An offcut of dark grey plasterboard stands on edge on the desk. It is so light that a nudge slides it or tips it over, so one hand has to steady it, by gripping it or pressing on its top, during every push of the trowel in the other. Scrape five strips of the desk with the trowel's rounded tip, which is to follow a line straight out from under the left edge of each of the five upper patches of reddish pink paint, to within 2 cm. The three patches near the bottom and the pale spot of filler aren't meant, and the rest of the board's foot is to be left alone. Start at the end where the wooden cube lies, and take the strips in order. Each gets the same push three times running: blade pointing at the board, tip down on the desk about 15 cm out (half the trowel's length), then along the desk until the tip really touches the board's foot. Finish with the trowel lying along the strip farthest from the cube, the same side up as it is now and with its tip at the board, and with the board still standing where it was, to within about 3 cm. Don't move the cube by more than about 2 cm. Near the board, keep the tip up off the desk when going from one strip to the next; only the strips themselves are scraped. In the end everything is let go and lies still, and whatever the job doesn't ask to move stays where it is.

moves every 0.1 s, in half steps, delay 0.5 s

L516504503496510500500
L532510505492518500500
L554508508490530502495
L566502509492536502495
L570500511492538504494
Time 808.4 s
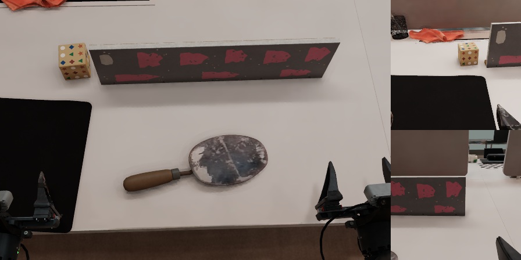C566 R571673316491502600600503509087 L425682311498513599600498502088

L568502511492538504500
L568500511494538504494
L570500509494540504500
L570500511494540506495
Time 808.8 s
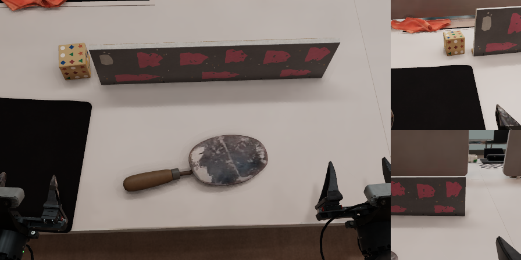C566 R571673316491502600600503509087 L431686312510521597600498491085

L568500511494540506500
L568502511496540506495
L568504509496540506500
L570502509496540508494
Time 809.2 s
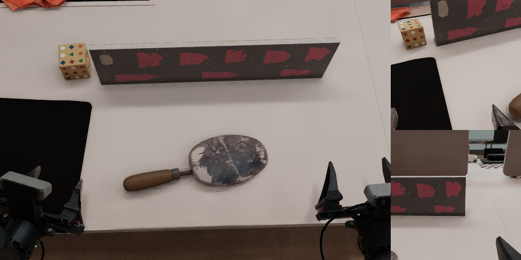C566 R571673316491502600600503509087 L444689314531531590595498468078

L568502509496540508500
L568506507494540510495
L568508505494540510500
L566512503494540510495
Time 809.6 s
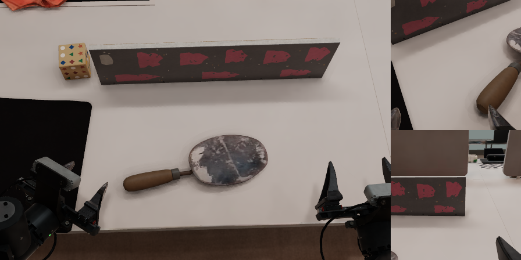C566 R571673316491502600600503509087 L454693315548540578586497448074

L564516503493540512500
L540508500496526506500
L536506498498524506500
L540508498496526506500
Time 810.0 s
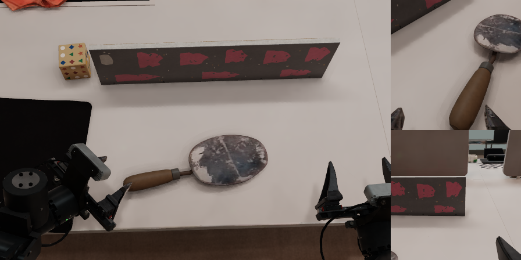C566 R571673316491502600600503509087 L468695317564548559569498427067

L542508498496526506500
L526504495498518504500
L522504495498514502493
L522502497498514502493
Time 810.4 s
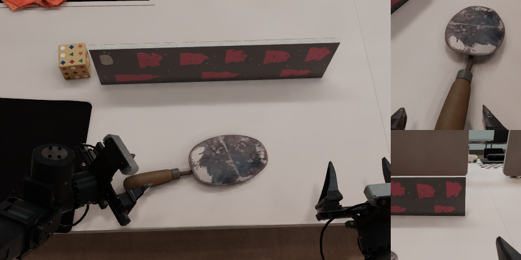C566 R571673316491502600600503509087 L478698319571555544553499415064

L522502495498516502500
L520500495498514502500
L520502495496514502500
L518502495498514502500
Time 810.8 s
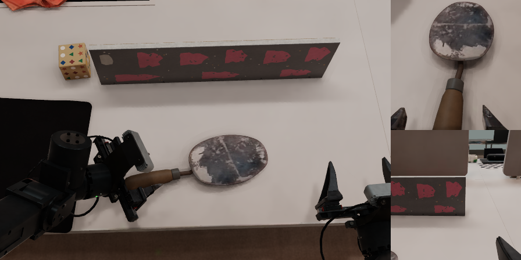C566 R571673316491502600600503509087 L483699319573559534543499410062

L518502495498512500500
L514500495498510500500
L510496494498506498500
L506496494
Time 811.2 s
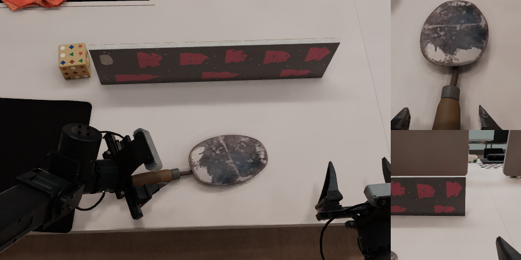C566 R571673316491502600600503509087 L486700320574561529538499407057

L504496494
L504496494
L504496494
L502498496
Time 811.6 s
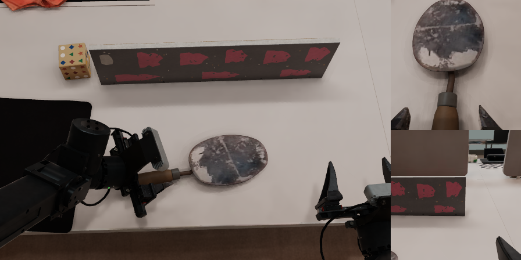C566 R571673316491502600600503509087 L489701320574562525532499405057

hold
hold
hold
hold
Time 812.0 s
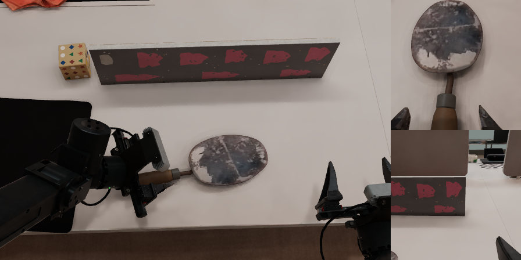C566 R571673316491502600600503509087 L489701320575562524532499405057

L502514502500496500500
L502530502500492500500
L500548504500492500500
L498558508502494502500
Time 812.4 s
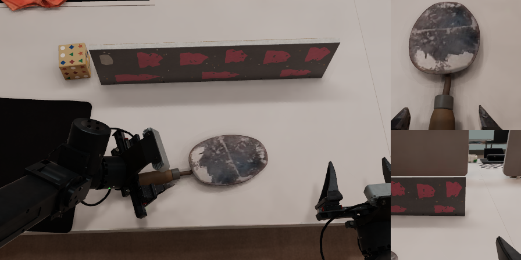C566 R571673316491502600600503509087 L490701319575562523531498405057

L498542510
L500524510504496500500
L500508508504496500460
L498504506502496500460
L498502504502496502460
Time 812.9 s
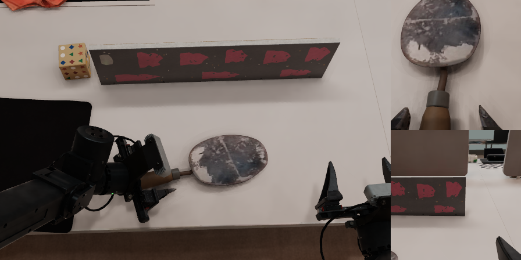C566 R571673316491502600600503509087 L490708318575562523532497405057

L498502504500498502472
L498504504500498502472
L498502502500498500472
L500484504
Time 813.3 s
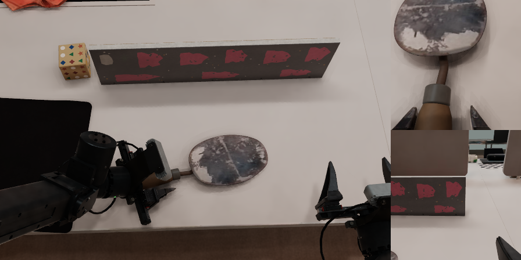C566 R571673316491502600600503509087 L490712319575562524533498405044

L502466506
L496422506
L494382504
L502408502504502494490
L504460498502502494490
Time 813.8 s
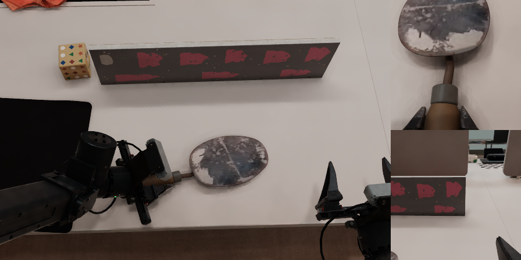C566 R571673316491502600600503509087 L490712319575562525533498406029

L506488496
L508484502504504494490
L510478506506504494490
L510478506506504492490
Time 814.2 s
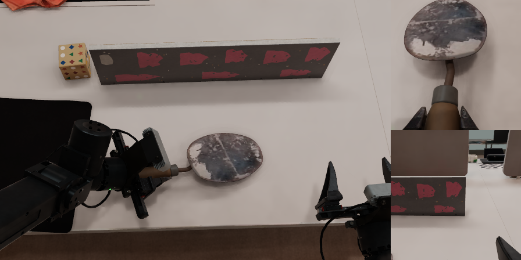C566 R571673316491502600600503509087 L489699320573564526535498406029

L510480506504504492490
L510484502504504494490
L508488502504502496490
L504492500
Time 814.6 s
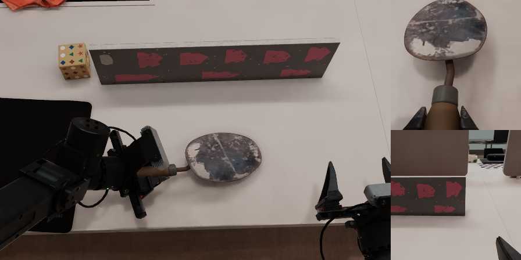C566 R571673316491502600600503509087 L488699319572565525535497407029

hold
hold
hold
hold
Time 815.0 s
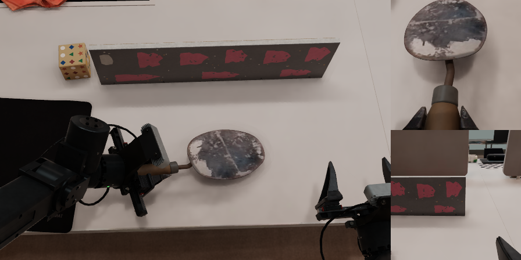C566 R571673316491502600600503509087 L489697319573563525535498406029

L496500496500490500490
L492500494500480500490
L486502491500468502490
L480504493500458502490
L478502495500454502490
L476500499500452502490
